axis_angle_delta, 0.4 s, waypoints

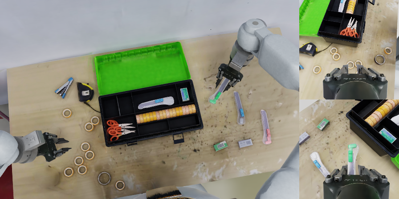R 429 -319 83, -27 26 -93, 70 72 -1, 28. L 307 273 177, 10 -44 -89, -98 -20 0, 24. Camera 95 28 1340, 26 -5 -96, -19 -98 0

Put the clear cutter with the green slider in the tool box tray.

right position: 0.0 2.1 6.1; rotation: 0.14 -0.11 -0.98 9.0; gripper: 1.1
left position: 0.0 0.0 0.0; rotation: -0.63 0.62 0.46 0.1; gripper: 2.2
